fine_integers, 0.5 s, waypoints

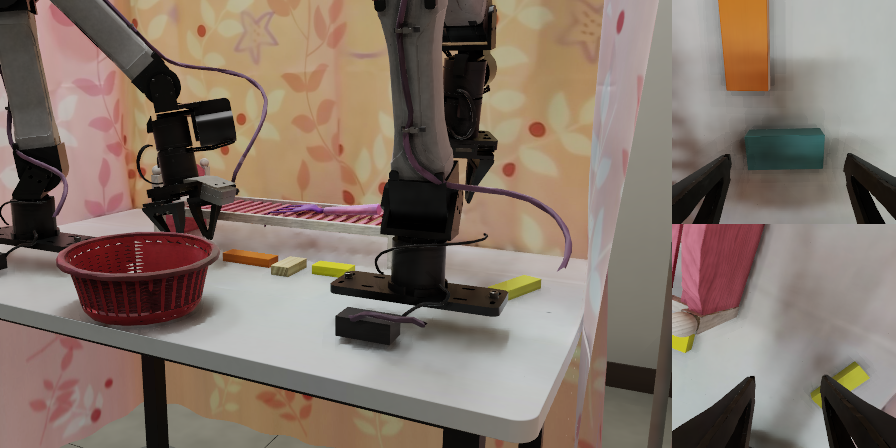R 219 -291 126, 14 9 -99, 42 -91 -3, 45. L 131 109 38, -1 -20 -98, -100 2 0, 76. Camera -689 -517 269, 89 40 -20, 41 -91 1
21873,-29057,12555,-30033,-6512,-2383,4478,13074,10946,3797,20911,-21346,2088,7645

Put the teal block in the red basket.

18686,-37556,8600,-31299,3637,-3249,4516,13083,10970,3809,20910,-21346,2092,7738
